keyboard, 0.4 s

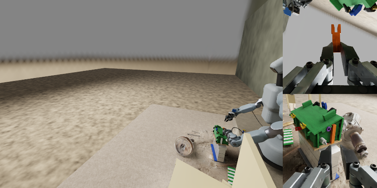R 1132 888 1740, -79 23 -56, -60 -13 79, 15. L 916 813 1409, 21 11 97, -90 41 15, 11. Camera 1219, 0 28 96, 100 0 0

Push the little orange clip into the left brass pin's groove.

L> a12 f3 w17 k7 e6 j13 x11
